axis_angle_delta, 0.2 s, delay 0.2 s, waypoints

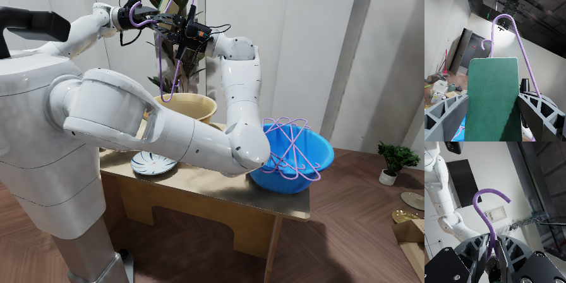R 346 -82 581, -27 91 32, 41 -19 89, 13. L 487 -14 588, 5 -100 7, -91 -2 42, 58. Camera -286 -516 637, 79 33 -51, 38 -92 0

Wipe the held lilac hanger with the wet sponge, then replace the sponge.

right position: -0.1 0.0 0.0; rotation: 0.30 0.84 -0.45 0.6; gripper: 0.0
left position: -1.6 0.7 -3.4; rotation: 0.96 0.11 0.25 6.0; gripper: 1.7
